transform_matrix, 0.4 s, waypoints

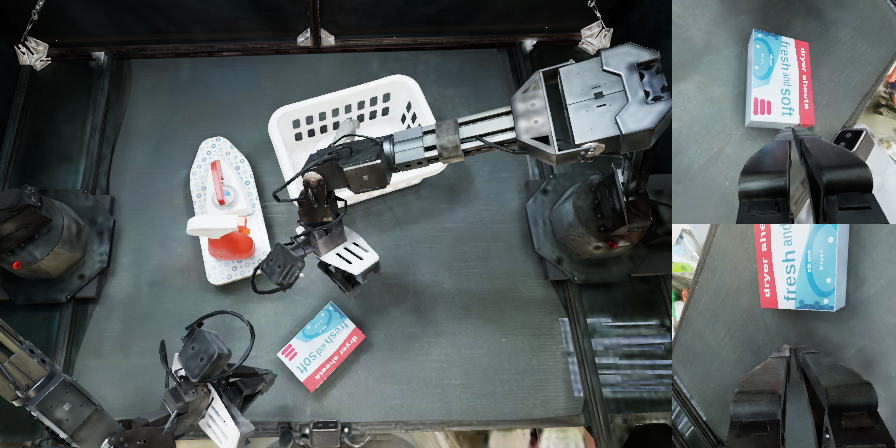R -113 -46 78, -56 -18 -81, 62 56 -55, 0. L -235 82 92, 32 -70 -64, -66 -65 38, 0. Camera -250 -13 773, 34 -2 -94, -4 -100 1
right matrix: -0.551 0.621 -0.558 -0.113 0.810 0.560 -0.175 -0.046 0.204 -0.548 -0.811 0.078; gripper: 0.000
left matrix: 0.683 -0.657 0.320 -0.235 -0.296 -0.649 -0.701 0.082 0.668 0.384 -0.638 0.092; gripper: 0.000

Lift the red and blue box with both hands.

right matrix: -0.549 0.612 -0.569 -0.114 0.809 0.560 -0.178 -0.046 0.209 -0.558 -0.803 0.076
left matrix: 0.651 -0.686 0.325 -0.235 -0.309 -0.631 -0.712 0.080 0.693 0.363 -0.622 0.072
